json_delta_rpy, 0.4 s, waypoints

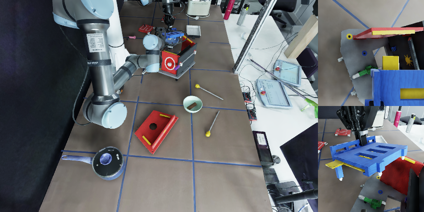R 392 -125 295, 28 73 -62, 95 -29 9, 44. L 406 70 309, 16 -32 -94, 52 -78 35, 9. Camera 404 -1125 1024, -3 57 -82, 100 7 1

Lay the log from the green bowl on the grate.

{"right": {"position": {"x": 82.1, "y": -116.8, "z": -73.7}, "rotation": {"roll": -18.6, "pitch": 7.6, "yaw": -3.5}}, "left": {"position": {"x": 31.5, "y": -31.5, "z": -138.9}, "rotation": {"roll": 19.4, "pitch": 3.1, "yaw": 21.9}, "grip": 0.00}}
